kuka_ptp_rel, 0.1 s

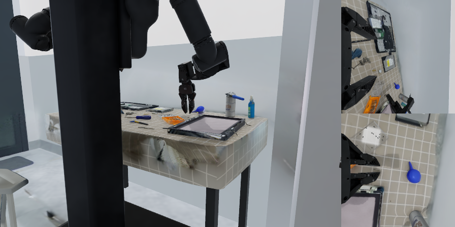R joints -25 -19 38 -90 -103 61 -79, 396 -66 40, 20 4 -98, 15 -99 -1, 21. L joints 56 7 46 -160 24 48 -34, 266 335 257, 80 -20 -57, -24 -97 0, 108. Camera -715 -698 253, 81 55 -18, 56 -83 0

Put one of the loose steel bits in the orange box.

R: PTP_REL {A1 -0.04, A2 -0.03, A3 0.09, A4 -0.01, A5 -0.05, A6 -0.07, A7 0.03}
R: GRIP(22.0)
